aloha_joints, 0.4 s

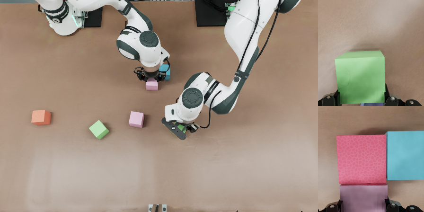R joints 36 35 17 -107 -16 140 -113, 379 -18 43, 0 -1 -100, 6 100 -1, 55. L joints -27 49 -8 -82 9 130 4, 607 131 39, 0 -1 -100, -69 -73 1, 59. Camera 860 28 1034, -33 -1 -94, 0 100 -1
[-0.474, 0.848, -0.145, -1.426, 0.155, 2.266, 0.078, 0.66, 0.633, 0.604, 0.302, -1.872, -0.278, 2.442, -1.972, 0.62]

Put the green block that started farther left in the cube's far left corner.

[-0.468, 0.792, -0.151, -1.445, 0.148, 2.230, 0.082, 0.21, 0.628, 0.586, 0.306, -1.883, -0.277, 2.440, -1.973, 1.00]
